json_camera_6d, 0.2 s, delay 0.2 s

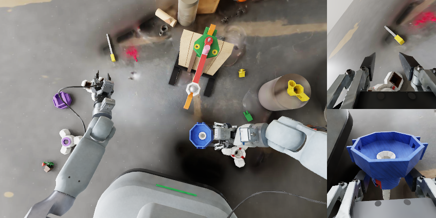R 170 111 777, -61 12 79, 2 -99 17, 58. L -284 -167 892, -16 -83 54, 82 19 54, 44. Camera 967, -5 -7 -100
{"right": {"position": [0.170, 0.111, 0.777], "rotation": [-0.795, -0.119, -0.594, 0.021, -0.985, 0.169], "gripper": 0.058}, "left": {"position": [-0.284, -0.167, 0.892], "rotation": [0.547, -0.526, -0.652, 0.822, 0.189, 0.537], "gripper": 0.044}}

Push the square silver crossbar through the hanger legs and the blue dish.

{"right": {"position": [0.170, 0.111, 0.777], "rotation": [-0.795, -0.119, -0.594, 0.021, -0.985, 0.169], "gripper": 0.017}, "left": {"position": [-0.275, -0.191, 0.914], "rotation": [0.254, -0.588, -0.768, 0.947, -0.010, 0.321], "gripper": 0.045}}
